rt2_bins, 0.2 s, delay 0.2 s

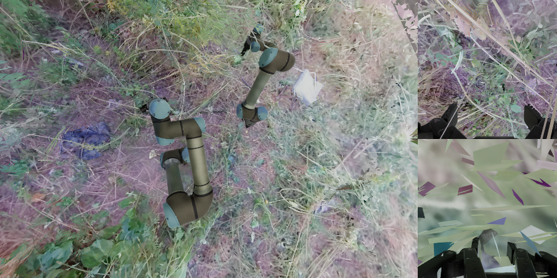R 620 -630 13, 0 0 -100, -57 82 0, 37. L 373 412 411, 44 2 -90, -1 100 2, 88. Camera 64 443 1243, -3 -26 -97, -48 -84 24

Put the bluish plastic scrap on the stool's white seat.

0 128 128 138 128 129 128 255 128 128 128 128 128 128 0
